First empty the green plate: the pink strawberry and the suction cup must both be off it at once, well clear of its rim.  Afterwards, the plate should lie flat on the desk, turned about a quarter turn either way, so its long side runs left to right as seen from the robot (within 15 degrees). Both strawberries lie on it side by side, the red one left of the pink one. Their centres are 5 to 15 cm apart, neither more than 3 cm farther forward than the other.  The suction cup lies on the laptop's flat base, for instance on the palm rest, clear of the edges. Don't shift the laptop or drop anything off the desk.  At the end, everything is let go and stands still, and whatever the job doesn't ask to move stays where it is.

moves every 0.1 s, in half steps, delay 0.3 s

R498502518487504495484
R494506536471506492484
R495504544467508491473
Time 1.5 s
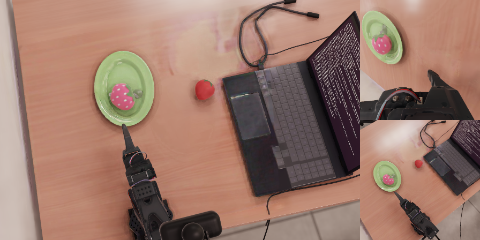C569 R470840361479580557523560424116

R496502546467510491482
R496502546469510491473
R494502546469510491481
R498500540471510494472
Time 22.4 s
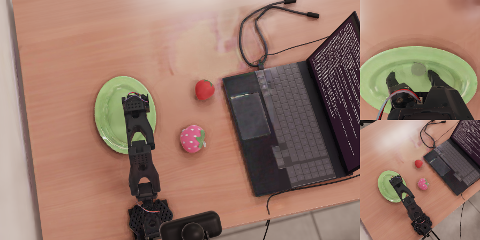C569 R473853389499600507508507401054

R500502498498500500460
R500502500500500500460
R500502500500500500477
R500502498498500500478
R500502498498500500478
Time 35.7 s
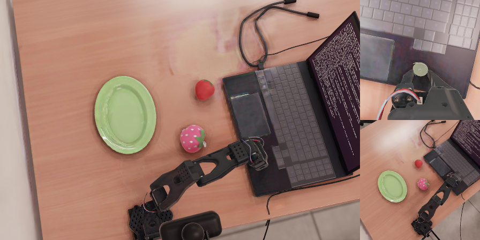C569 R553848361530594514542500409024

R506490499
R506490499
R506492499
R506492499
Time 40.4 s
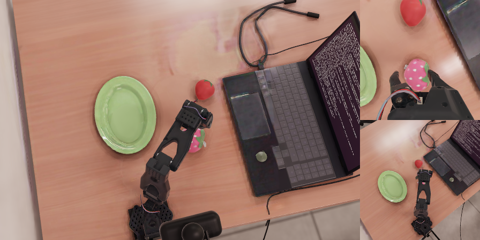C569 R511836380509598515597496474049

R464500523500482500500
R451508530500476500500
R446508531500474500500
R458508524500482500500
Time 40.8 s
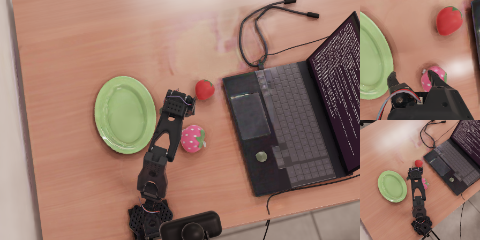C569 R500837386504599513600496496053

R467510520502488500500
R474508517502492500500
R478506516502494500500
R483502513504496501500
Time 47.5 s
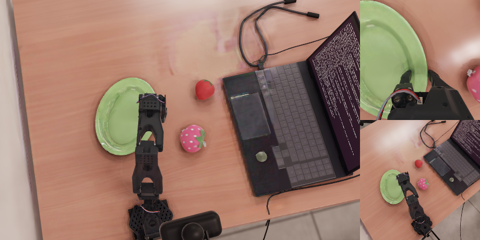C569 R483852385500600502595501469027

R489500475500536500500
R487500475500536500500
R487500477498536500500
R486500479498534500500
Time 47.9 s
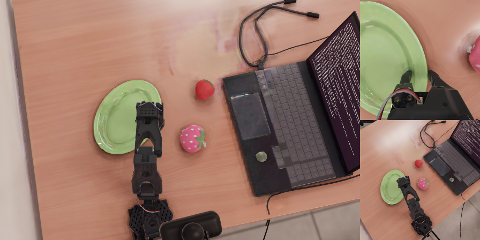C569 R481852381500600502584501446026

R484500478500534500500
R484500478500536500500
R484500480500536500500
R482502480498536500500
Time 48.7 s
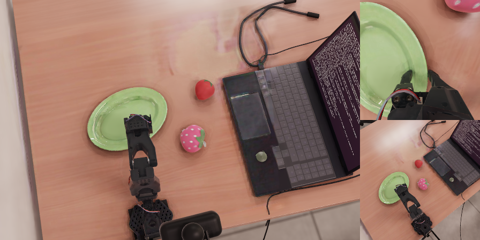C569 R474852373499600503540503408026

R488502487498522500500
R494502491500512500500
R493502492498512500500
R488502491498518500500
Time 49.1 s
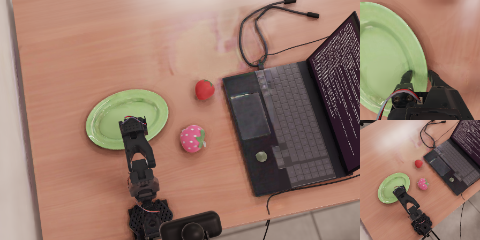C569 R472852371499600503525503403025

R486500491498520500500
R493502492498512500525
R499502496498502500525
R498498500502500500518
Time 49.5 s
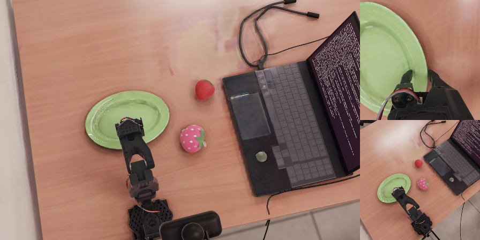C569 R470852371499600503512504401025

R499496504
R499496504
R499496504
R499496504
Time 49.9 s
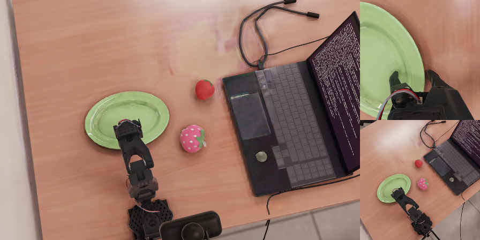C569 R469853369499600500509500400049

R499496504
R499496504
R499494506
R499496504
R499496504
R499496504
R497494505
R497494505
R499496506
R499496504
R499496504
R499496504
R499496504
R499496504
R499496506
R499496504
R499498504
R499498504
R499496504
R499496504
R499496504
R499496504
R499496504
R499496504
R499496504
R499496504
R498468500
R499440496
R507434508510514502500
R514438519511528504500
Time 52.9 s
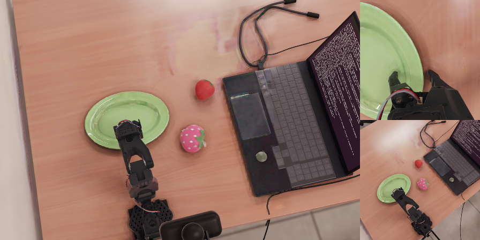C569 R470852368500600499509499400050

R519458527513534505500
R520478531515536505500
R520490531513536505506
R520492531513536505506
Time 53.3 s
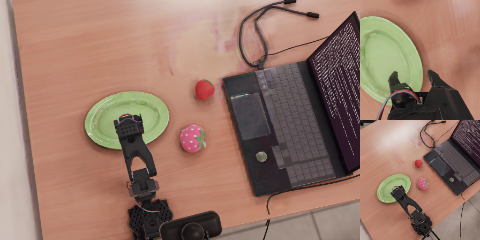C569 R471841369499600502497502400050

R520496533513536505507
R520496533513536505500
R522496533513536505500
R522496531513536505500
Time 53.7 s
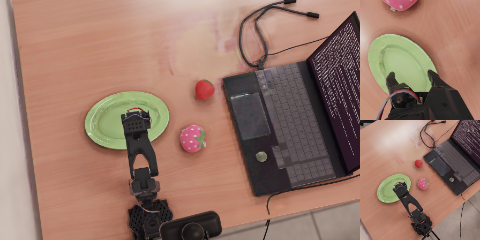C569 R475839374498599511470509405055

R522494531513536505505
R522494531513536505500
R522496533515534505505
R522496533515534507500
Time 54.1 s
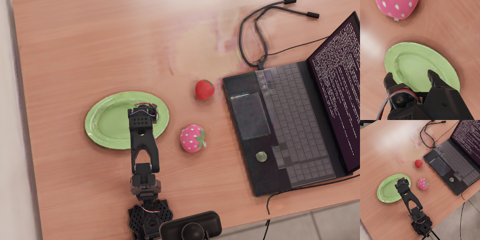C569 R479839380498598518446514417059

R522494531513536507500
R522494533513536507500
R523494534515536507505
R524494532515534507505
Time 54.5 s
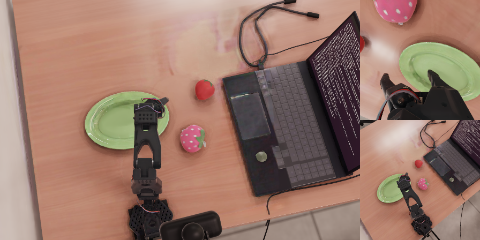C569 R483839386500597526426517435064

R522494531515534507506
R522494531514534509500
R524494532514534509500
R523494534516534510500
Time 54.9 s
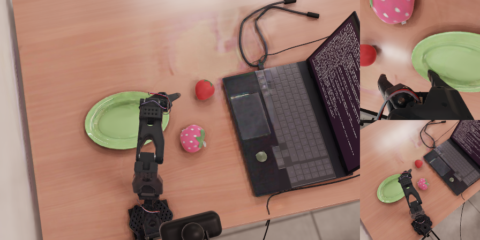C569 R488839392502594533411516458068

R524494532516534510505
R524494532516534510505
R524492532516532512505
R524492532516532512500
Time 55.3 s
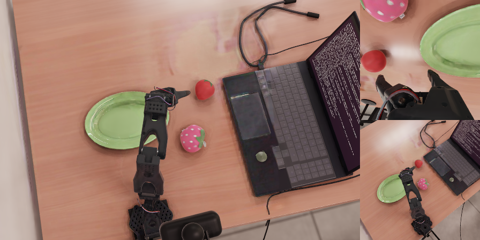C569 R492839398504591540402512483071

R524492532516532512500
R522494531516532512500
R522492529516530512505
R519492525514524509505
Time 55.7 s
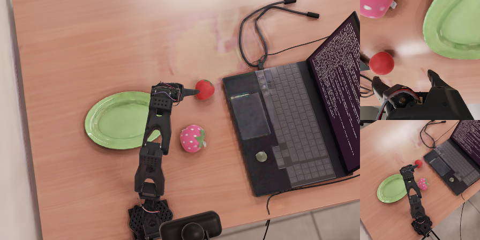C569 R496839404507588547400503509076

R518492520513520507500
R512492513509512504500
R510492512507510504500
R512492513509512506500
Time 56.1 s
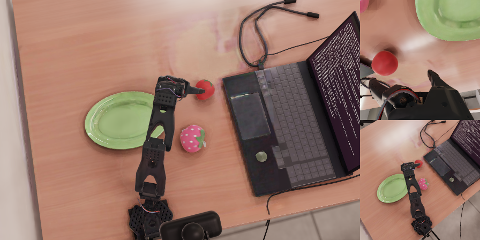C569 R499839410510585553404494528081

R514494513509514506500
R514494513509514506500
R512492513509512506500
R509492508505506503500
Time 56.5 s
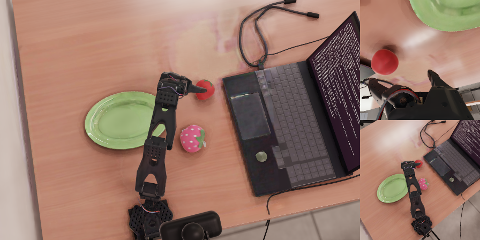C569 R501839412511582556407488535081

R505494503
R504494501
R502494500
R502494500
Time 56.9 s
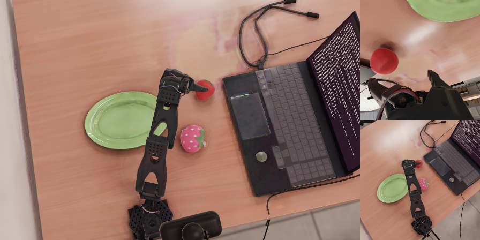C569 R502839414512580558410484540081

R504494501
R504494499
R502494500
R504494501
R504494501
R504492501
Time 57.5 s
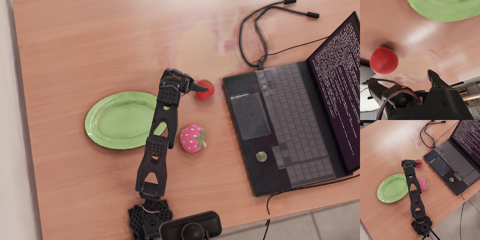C569 R502839414512580558410484540081

R504492501
R504494501
R504494501
R504494501
R504494501
R504492501
R502494500
R504494501
R504494501
R504494501
R504492501
R504494501
R504494501
R504494501
R526498493502508500500
R548506486502516500500
R552516489502518500500
R540518494504514499500
R533518497502510498500
R519514496
R510510502
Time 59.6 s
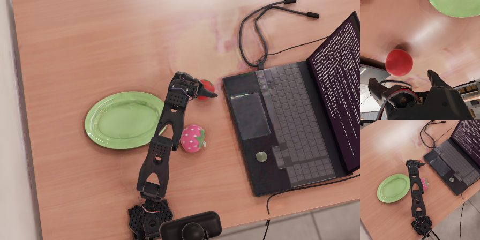C569 R510841412517580557414484549081

R507510508
R507512506
R507508506
R507504506
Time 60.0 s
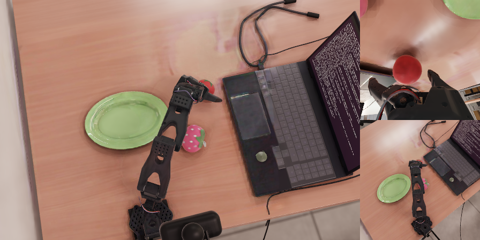C569 R513846411519582555416484552081

R507504506
R507504506
R507506506
R505500505
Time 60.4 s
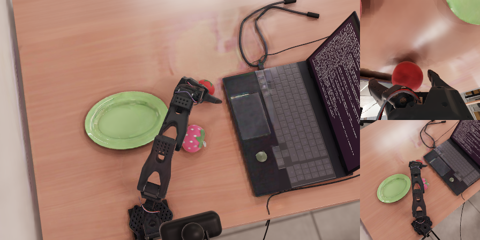C569 R514850412518582554416485552081

R505496503504502499460
R505492503504502499460
R505492503502500498460
R505492503502500498460
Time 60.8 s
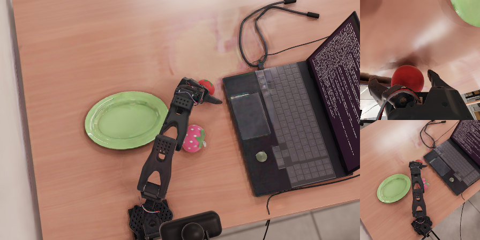C569 R514852413519581555416484552075

R503494503504500499460
R504494501502502498460
R504494501502500500460
R503492503
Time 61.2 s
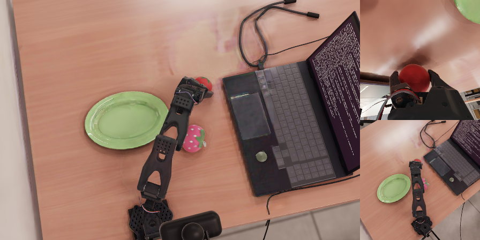C569 R514851413519581556416484552049

R503492503
R504492501
R504492501
R504492501
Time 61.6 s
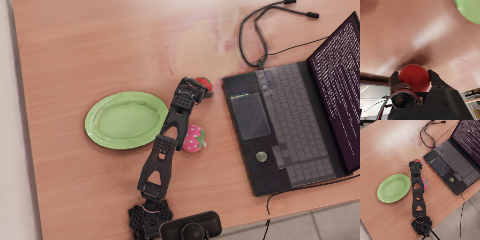C569 R514852413519581556416484552049

R504492501
R504494501
R503494503
R504494501
R504492501
R504494501
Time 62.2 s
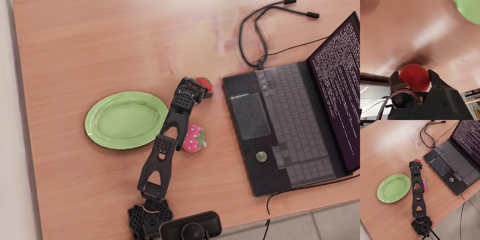C569 R514852413519581556416484552048

R503492503
R503494503
R503492503
R504492501
R504494501
R503492503
R504492501
R504492501
R504494501
R503494503
R503494503
R504492501
R504492501
R504494501
R499466494
R495436487
R472440480503490497490
R448462475501482496490
R440472473501478496490
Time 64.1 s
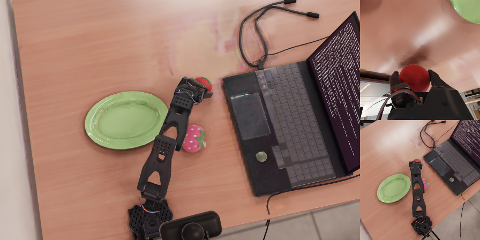C569 R514848412519581556416484552048

R439480477501476494490
R436490476501474496490
R433494478501474496490
R460494487502484498490
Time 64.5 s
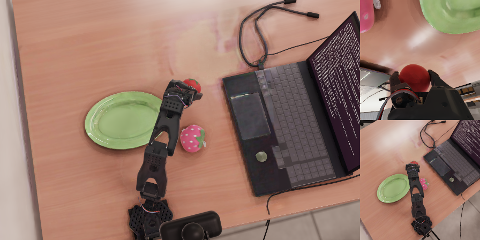C569 R504841406514581557411485543048

R460494487504484499490
R443492482504478499490
R431492479502472498490
R461492490504484499490
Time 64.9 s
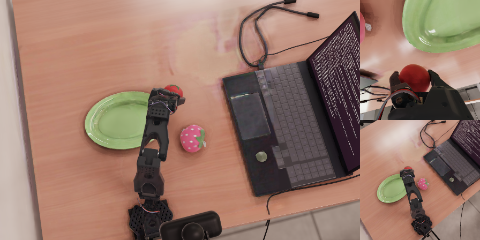C569 R493841402507582558405487530048

R462492488504484499490
R443492482504476501490
R433494480504472501490
R435494480504474501490
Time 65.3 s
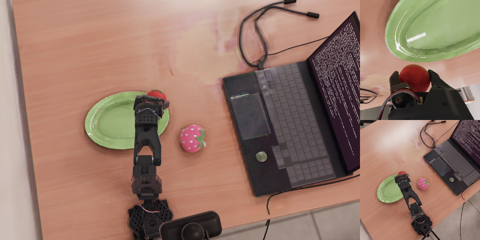C569 R482841398498582558402487516048

R433492478503474503490
R437492478503474503490
R441498481503476503490
R446504484503480505490
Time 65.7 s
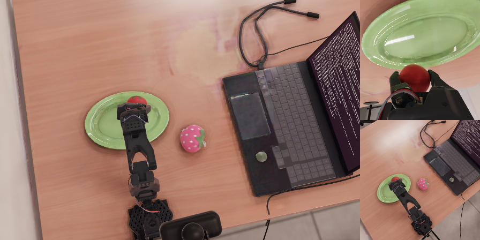C569 R469841392487582556401487496048

R454504486503482503490
R475500493503490503490
R488512497
R490520500502498502490
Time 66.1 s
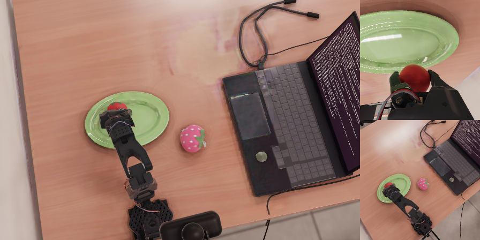C569 R457841388476580554403485479048

R490520498500496500490
R492514500
R494510499
R496510499
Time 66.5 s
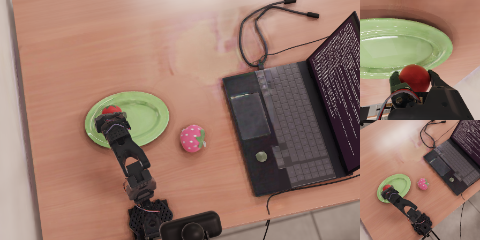C569 R454845387473580554404484476048

R498510502
R497510503
R497508503
R498502502502498500527
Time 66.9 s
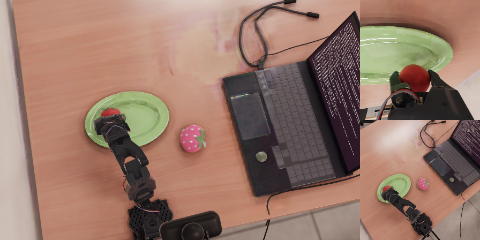C569 R453848387473580553404484475048

R498496502502498500527
R498496502502500500523
R498494502502500500506
R497494503
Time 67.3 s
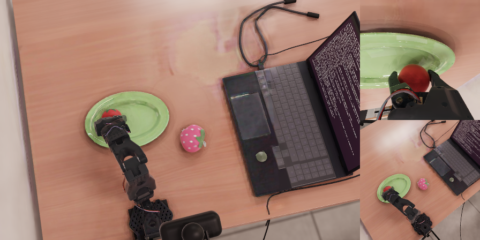C569 R453850387473580553404484475059

R497496503
R497496503
R498496502
R498496502
R498496502
R498494502
R498496502
R497496503
R498496502
R497494503
R497494503
R498494502
R498496502
R497496503
R497494503
R497494503
R498496502
R498496502
R498496502
R497494503
R497494503
R497496503
R498496502
R498496502
R498496502
R497494503
R497494503
R501472488503498503500
R504450472
R512438462500494498500
R522436456500490492500
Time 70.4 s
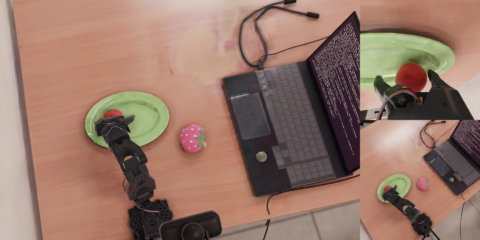C569 R453849387473580553405484475073

R529460471499484484500
R533486489499478475500
R536494495500478473506
R537496498499478475506
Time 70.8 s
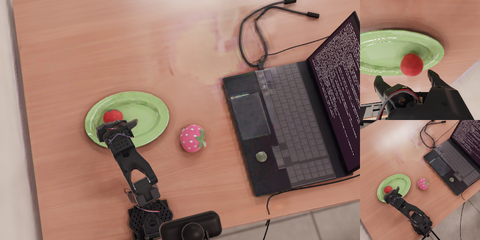C569 R457838378473582550405488470073

R537496498497478475506
R537494498497476477500
R537494500497476477500
R537494498494476478500
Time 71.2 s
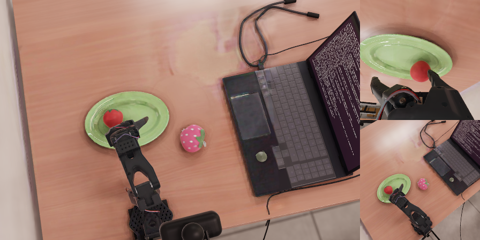C569 R464839376483589542412505453078

R537496498492476480505
R537496498492474480505
R540498496490474481505
R540498496489474483500
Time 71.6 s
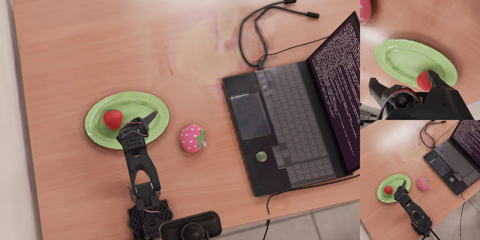C569 R472839375491593535424517437081

R540498496487472485500
R540498496486472487500
R540498496486472489505
R540498496486470491505
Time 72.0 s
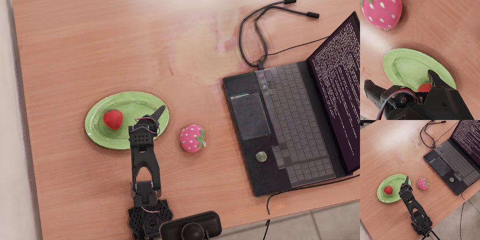C569 R480839374498597526442520421086

R539496498485470493506
R540496496484470497500
R540498496486470499500
R540498496487470501500
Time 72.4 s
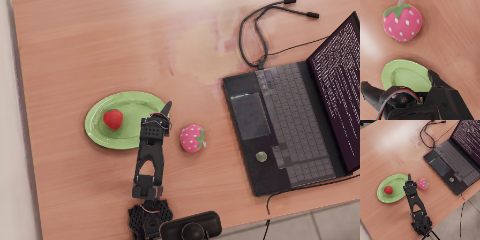C569 R488840372501599513464513408091

R523496499494484501500
R520496500496488501505
R525498497491480502505
R525496497493482505500
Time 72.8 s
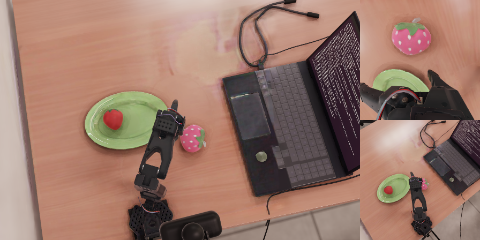C569 R496840371501600502484502401093

R514496501498490502500
R514496501498492502500
R516496499497488503500
R516498499497490503500
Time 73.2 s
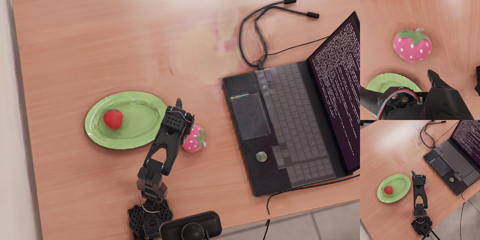C569 R500840371498600496496496400097

R516498499497490503500
R516496499497488503500
R513496499500492502500
R506496499
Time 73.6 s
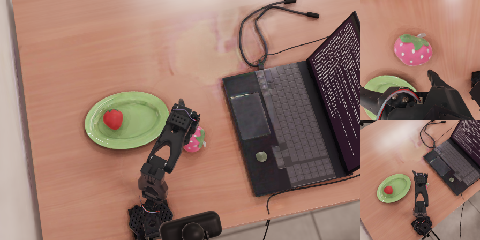C569 R503840370497600493504493400097

R504496501
R502496500
R502496500
R502498500
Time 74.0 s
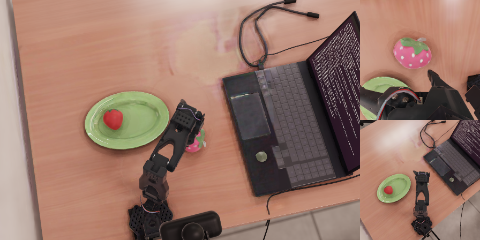C569 R504840370495599491509491401097

R502496500
R502496500
R502496500
R502496500
R504496501
R504496501
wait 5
R512512490495500503500
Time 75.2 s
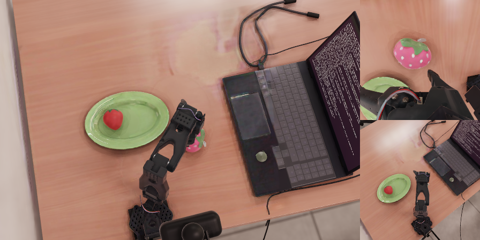C569 R505840370495600491509492401097

R525524481490500508500
R524538483488500510500
R517546487490500510500
R509542494492500507500
R502538498493500505500
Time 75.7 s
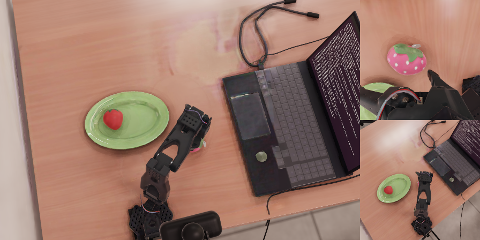C569 R508843367491599486510487401097

R500530500495500503500
R500522500495500503500
R500512500498500502460
R502504500500500498460
